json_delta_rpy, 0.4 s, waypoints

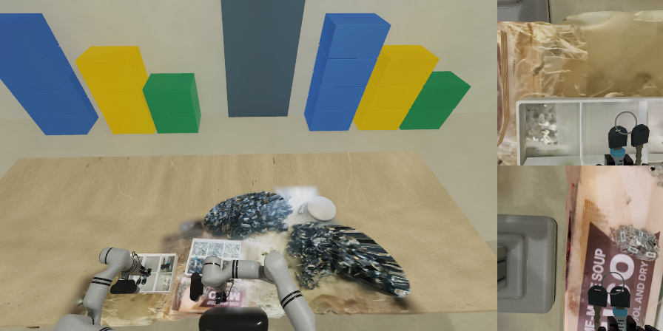R 254 57 63, 1 -6 -100, 100 8 1, 12. L 347 425 64, 14 -1 -99, 4 100 0, 12. Camera -42 -28 1208, 68 -3 -73, -3 -100 1

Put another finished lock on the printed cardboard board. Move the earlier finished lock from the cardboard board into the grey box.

{"right": {"position": {"x": 0.0, "y": 0.2, "z": -7.9}, "rotation": {"roll": -0.1, "pitch": 0.0, "yaw": 0.1}, "grip": 0.00}, "left": {"position": {"x": 1.5, "y": 0.1, "z": -5.6}, "rotation": {"roll": 0.1, "pitch": 0.0, "yaw": 0.0}, "grip": 0.00}}
